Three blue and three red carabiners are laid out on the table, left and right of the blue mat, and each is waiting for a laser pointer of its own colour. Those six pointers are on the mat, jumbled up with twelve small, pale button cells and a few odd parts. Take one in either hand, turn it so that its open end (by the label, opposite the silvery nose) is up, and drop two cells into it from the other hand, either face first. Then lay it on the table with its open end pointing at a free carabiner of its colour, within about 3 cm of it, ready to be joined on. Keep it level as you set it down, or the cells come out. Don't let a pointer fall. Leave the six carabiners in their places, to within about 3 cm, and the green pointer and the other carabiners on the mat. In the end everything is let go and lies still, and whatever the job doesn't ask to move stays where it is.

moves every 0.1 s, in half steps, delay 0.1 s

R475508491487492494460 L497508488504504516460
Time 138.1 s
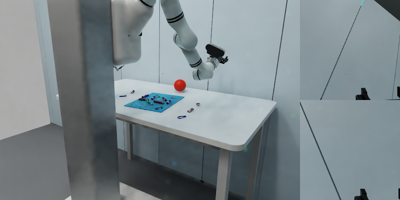C517 R603539590551481584582542460062e532514499 L473531630572455553540464415062e414520564

R450516481473484491460 L495516476511508532460
R426530465456476481473e416546402 L492526464519510548467
R418538457448470473492 L490532463524516559485
R434536449448468467500 L479528470531516561495e430498455
R442534452448464462500 L479530470536520559500
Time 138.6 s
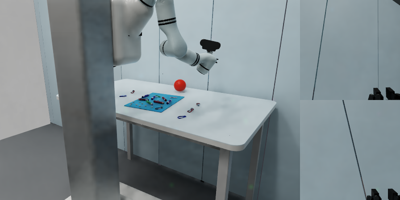C517 R585543587527503596594519473023e520521481 L473535623591479536536495407016e409522553

R445530455448462456500e559474399 L483530474543524558500
R445530459451460453500e572464411 L487530473546528557500
R451530457452458450500 L488530475548530556500
R448528461452458450500 L488528475551532553500e447482519
R441528465453458448500 L488528475553534552500e449480518
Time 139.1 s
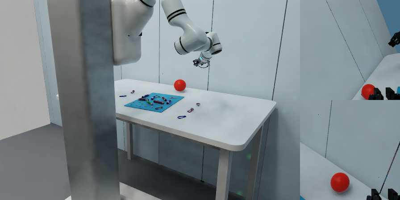C517 R567552578500542591597479510023e533515462 L470542615598518512503545411016e396520554

R438526469454458445500 L483530479555532551500
R436528469451460448500 L486530480554532549500
R434528470450462451500 L487530477552534550500
R429530472450466455500 L486530480553534552500
R425532474448472462500e517506623 L486532480551534553500
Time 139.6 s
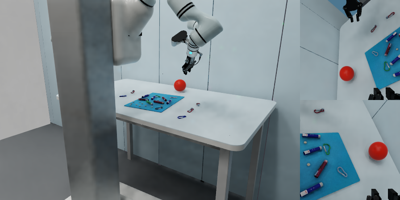C517 R549562568498579561571458556023e545508467 L467550609581558503451571448016e388516558

R416536478446476472500e497506650 L487532479543532554500
R405542478443482482500 L488532481539532555500
R400556477445486496500 L487534484534532558500
R397566474447488508500 L489536483526530561500
R415576476463492510500 L491538484516532561500
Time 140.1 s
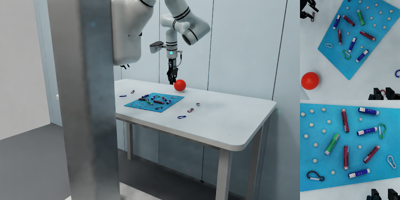C517 R530574560506598519555481581023e544508498 L464559603548587508414549487016e389514567

R432578482480494508500 L494540485504532559500
R461562490491500506500e486500514 L496544489494526550500
R481544497e503494507 L500548489487524542500
R501520502 L501544493492514523500e540480529
R503504501 L507536495498504505500e501494508
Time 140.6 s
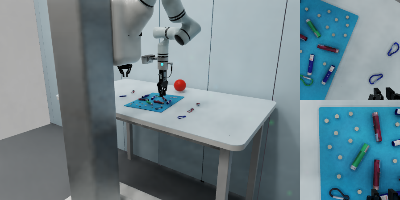C517 R516591556499600501553500585023e537508507 L461573598501600501401501513016e412509587

L498520501
Re507492506 L496506501
Re507492506
R503500501
hold
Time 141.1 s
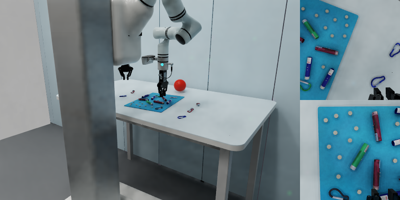C517 R516592556499600501553500585023e537508507 L461576598500600500401500514016e412508588

hold
hold
R485518510498504501500 L480482514
R470536523497508499500 L461462531
R466540522 L465492527
R472540516e485494521 L482530514
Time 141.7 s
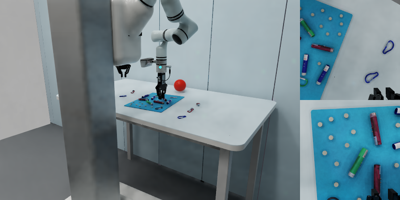C517 R513596558500600499556500583023e534508510 L457573601500600500401500514016e409506589

R486532508e500490515 L493528503
R494520507 L498508501
R499514503
R496512501
R498506501e509492505 Le494494507
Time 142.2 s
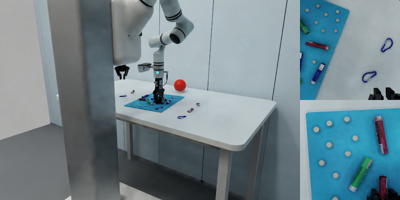C517 R511603560500600499556500583023e531507513 L455576603500600500401500514016e407507589

Re510492504 Le494494507
hold
hold
hold
hold
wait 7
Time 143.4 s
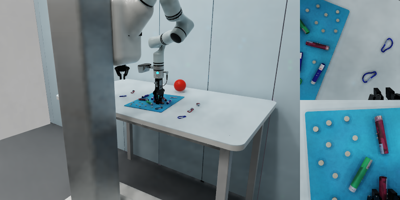C517 R511603560500600499556500583021e532506514 L455576602500600500401500514016e406506589

R497502499501502502479
R497502499501502502479
R499500498500500500489
R500500500500500500489
R500500500500500500489
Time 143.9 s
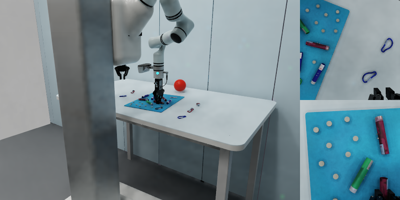C517 R510604560500600500556500583012e532506514 L455576602500600500401500514016e406506589

R500474500504498500490 L520508475500502500500
R500446500510494503490 L540516450500506500500
R504440500529480512490 L567524419499518498500
R511442500544468519490 L581532405499524498500
R521450487546472529490e595482355 L590540397499528498500
R523454487543478537490e579468352 L589544400499528498500
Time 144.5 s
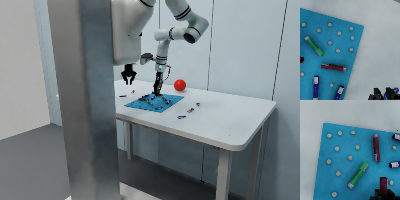C517 R508592561489598519543488589012e545506500 L466582588499600500403499523016e416510585

R528458483537492543490 L580550410499524498500
R526460485531502550490 L568554423499518498500e562500477
R531464486526516554490 L543546451499508498500e539492495
R532462487523528558490 L523536478
R520468481519540559490 L508520493
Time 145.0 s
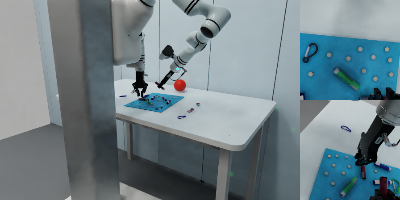C517 R512578559447569550543471585012e554501468 L484596568500600500408500539016e432512579

R506470478519544559490 L505504496
R503472480520546555490 Le507482523
R507470484521548552490 Le509478529
R507470486525548546490 L500498506
R509470486527550541490
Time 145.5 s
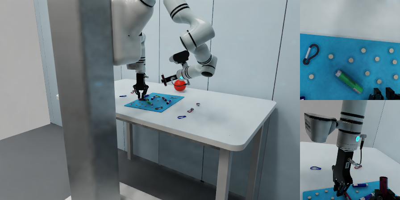C517 R516569556448533579579483559012e536510454 L485597567500600499408500539016e433510581

R509472486525546535490
R510472487523540530490 Le509480522
R507478491517528521490 Le510478526
R504486494512518514490 L502498506
R503492497507510506490
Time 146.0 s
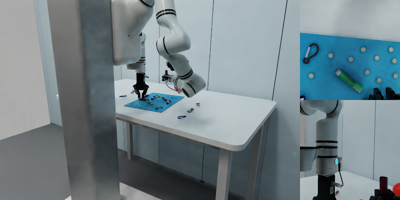C517 R520562552476503597597499524012e515516452 L485597568500600500408500540016e434508583

hold
hold
hold
hold
hold
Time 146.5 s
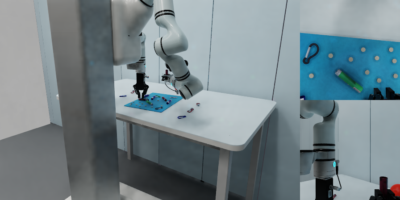C517 R520562552479501598598500521012e513517453 L485597567500600500408500540016e434508584

hold
hold
L494514491
L487528484
L490530485
L494524491
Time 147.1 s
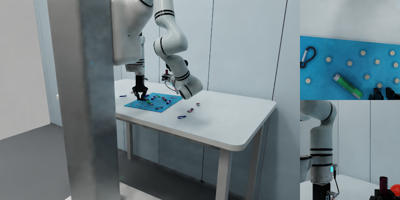C517 R520561552479500598598500521012e513517453 L483601566500600500408500540016e434508583

L499516496e507492508
L499512498e511486513
L503506501
L503504501
L503504501
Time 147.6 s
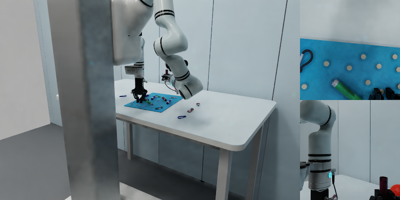C517 R520561552479500598598500521012e513517453 L483603565499600500408499540015e435507584

L503504501
L503504501
L503504501
L503504501
L503504501
L503504501
L503504501
L503504501
L503504501
L503504501
L503504501502502499485
L503504501502502499485
L509468501502500499493
L511440500500500500493
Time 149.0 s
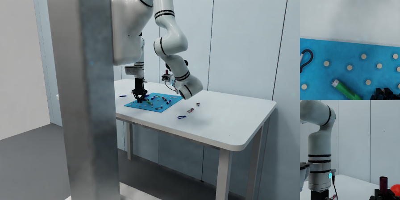C517 R520561552479500598598500521012e513517453 L483602565499600500408499540008e436506584

L532412504499496498493e531460529
L545398510502490499493e547448526
L568392508501488497493
L573396505500484500493
L578402501502482499493
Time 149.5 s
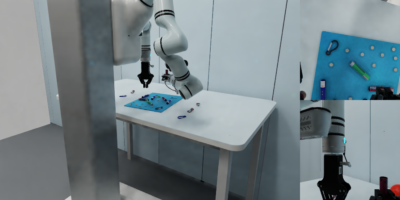C517 R520561552479500598598500521012e513517453 L494579566500600500405500531008e446496588

L582406495502484499493
L588410484500486500493
L592412476500486500493
L575430457502494499493
L559448444
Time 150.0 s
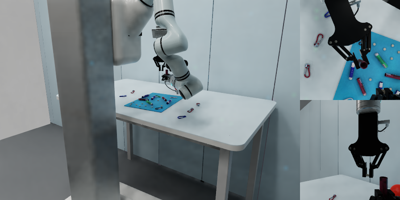C517 R520561552479500598598500521012e513517453 L513558565499600500401499515008e464481582

L531474447
L513492456
L499502477e505490496
L498502490e501490504
hold
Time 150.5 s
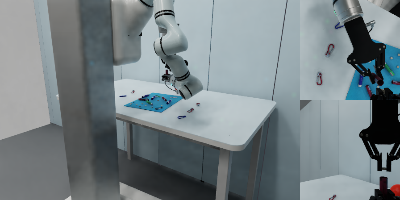C517 R520561552479500598598500521012e513517453 L521552554499600501401499516008e472473572

hold
hold
L497506488
L494512474
L494510481
L498506494
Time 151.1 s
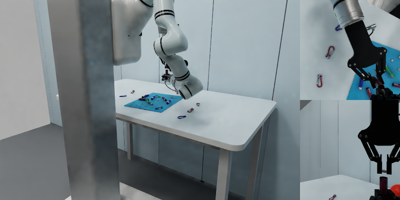C517 R520561552479500598598500521012e513517453 L520553551500600501401500516008e472474572

hold
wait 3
L498504501
L498504501
hold
hold
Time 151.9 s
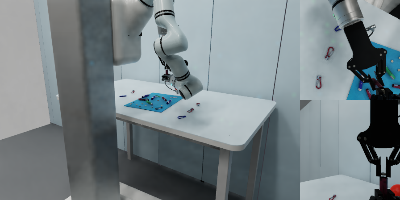C517 R520561552479500598598500521012e513517453 L520554551500600501401499516008e472474572

hold
L500500500500498500514
L500500500500498500508
L500500500500500500505
hold
hold
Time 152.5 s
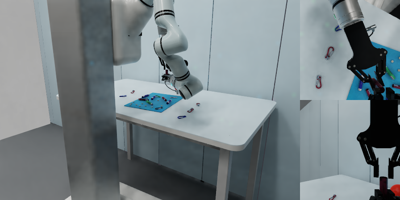C517 R520561552479500598598500521012e513517453 L520554551500600501401500515016e472475572

hold
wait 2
L493502525
L484504552
L447524566
L416542564
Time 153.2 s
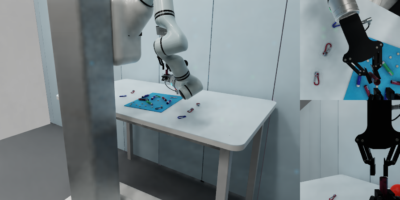C517 R520562552479500598598500521012e513517453 L517555557500600501401500516016e468477577

L397560550
L395566540
L396574526
L401578522
L407584515
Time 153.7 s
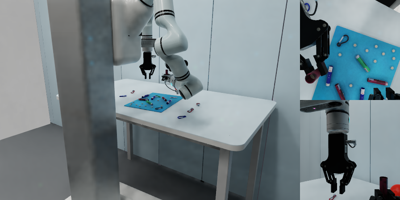C517 R520561552479500598598500521012e513517453 L495569566500600501401500516016e449490591

L411590514
L432588508
L450584505
L475562501
L487542499
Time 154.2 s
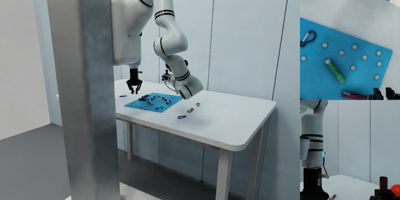C517 R520561552479500598598500521012e513517453 L475592569500600501401499516016e428502592

L499520498
L498506501
hold
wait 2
L499516492498498501500
L498530484
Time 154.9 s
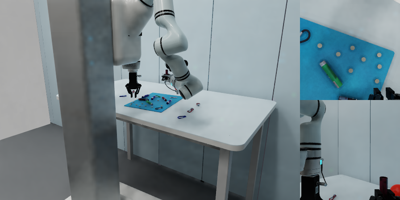C517 R520561552479500598598500521012e513517453 L474596569500600501401500515016e427504591

L498528484
L501522491
L501516497
L499512498
L499506498
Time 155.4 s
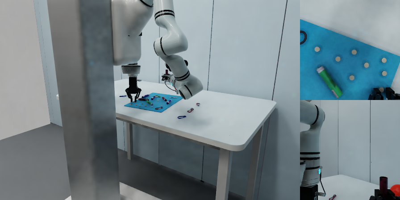C517 R520561552479500598598500521012e513517453 L474602567499600500401499514016e427506588

hold
hold
hold
L500500500500500500484
L500500500500500500484
L506470500500500500493
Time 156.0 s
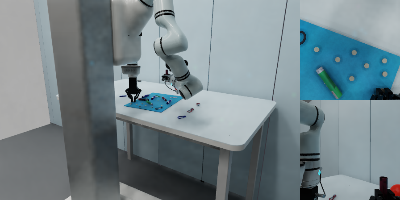C517 R520561552479500598598500521012e513517453 L474603566499600500401499514008e428506588

L513440501500500500493
L541410505501500497493
L559394509
L579394505
L588400504
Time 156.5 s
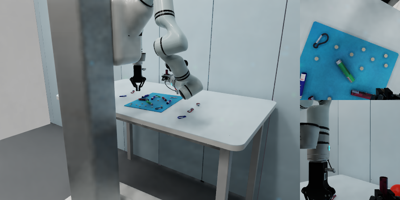C517 R520561552479500598598500521012e513517453 L483584567500600500401500513008e436499591

L596406498
L600408492
L602414481
L604418476
L591432457
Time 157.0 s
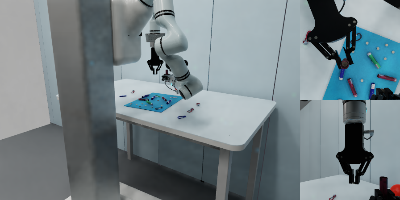C517 R520561552479500598598500521012e513517453 L505563567500600500401500513008e457485588

L577446444
L544472442
L518490452
L502498473
L501498491
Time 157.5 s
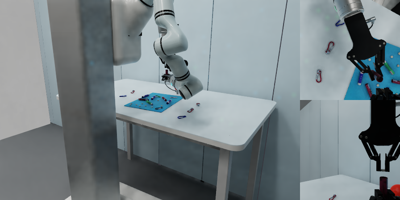C517 R520561552479500598598500521012e513517453 L520552555500600500401500514008e471474574

hold
hold
L499504486
L495510472
L497508477
L499502492
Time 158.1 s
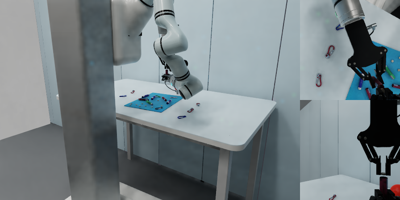C517 R520561552479500598598500521012e513517453 L520553552500600500401500514008e471475573

hold
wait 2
L501500502500502500514
L501500502500502500510
L500500500500500500507
hold
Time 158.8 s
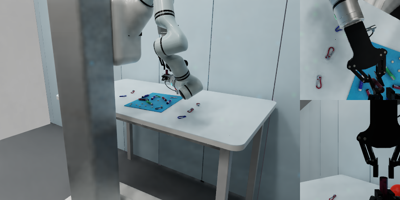C517 R520561552479500598598500521012e513517452 L520553551500600500401500515018e471475573

hold
hold
L500498500
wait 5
R524506484486498497490 L495500526500500500505
R545510467469494493490 L488500552500500500505
R563522447453490484490 L456522573501466502500
R566532439441484481490 L430542578500434500500
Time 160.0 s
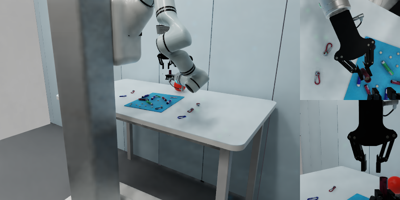C517 R526563549476515596597502523012e518511446 L518554557500600500401500511022e468477577

R567536441438478475490 L413558569499418503500
R563534447441472470490 L413564556499410503500
R561534454442470467490 L413570541498410501500
R563534458445468464490 L413574535498410501500
R564534461448464461490 L417586529499414503500e410564506
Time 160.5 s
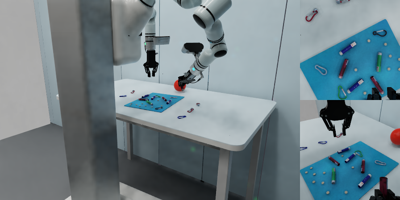C517 R538573535467566567591504540012e545490439 L498568571501600500422500437022e448493589

R567532467450462460490 L420596526499418503500e412562494
R568534475455460458490 L440590517500450500500
R565538479457458457490 L456586509500480500500
R559552481459458456490e536494623 L478564500498492501500
R553560487461456455490 L487544501
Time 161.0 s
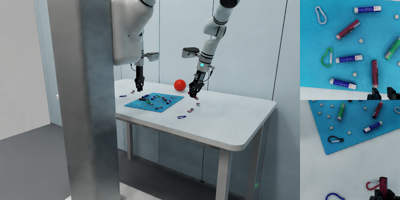C517 R552585523481596519576502566012e567475462 L482590576500600500460500408022e431506588

R535564497475468469490 L499520498
R521566504488480481490 L497508499
R509556494494492491490 Le500490511
R501542502 Le501488513
R501528502
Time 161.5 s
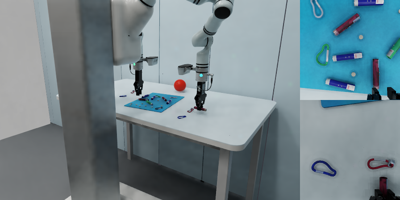C517 R560601520500600500561500579012e567483479 L481594576499600499461499408022e430506587

R499522498
R500512500
R499504498
hold
hold
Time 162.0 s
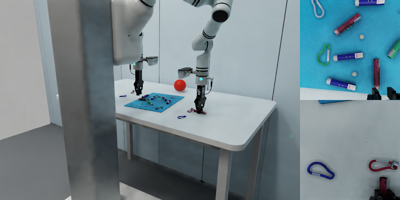C517 R560604520500600500561500579012e566485480 L481594576499600500461499408022e430506587

hold
hold
R502500499500500500514 L518510491
R502500499500500500511 L535522484
R500482500500500500508 L535526480
R502462499 L526528485499504498500
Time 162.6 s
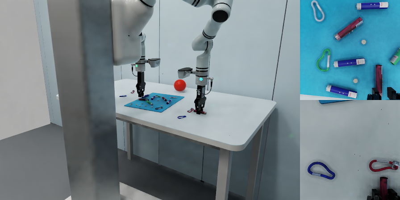C517 R560604520500600500561500579022e566485480 L485597575499600500462499408022e434506586

R505460502 L514524492
R506466504 L509518494e512492502
R503480503 L505514496e510488509
R504492505 L504508500
R503498503
